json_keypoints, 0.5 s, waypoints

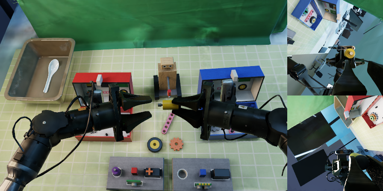R 270 -21 315, 33 91 -24, -55 -2 -83, 24. L 256 59 333, 36 -90 -25, 53 -2 85, 37. Camera -2 5 851, 49 10 -87, 5 -100 -8
{"right": {"points": [229.9, -130.7, 343.9, 281.9, -20.9, 333.4, 257.9, -21.6, 297.0]}, "left": {"points": [212.5, 167.1, 362.8, 271.3, 58.8, 357.7, 240.9, 59.7, 309.1]}}

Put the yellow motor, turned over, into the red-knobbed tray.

{"right": {"points": [229.0, -131.3, 351.6, 275.6, -21.7, 333.6, 264.9, -21.8, 316.7]}, "left": {"points": [209.7, 167.1, 362.0, 267.7, 58.2, 359.0, 237.1, 58.4, 310.4]}}
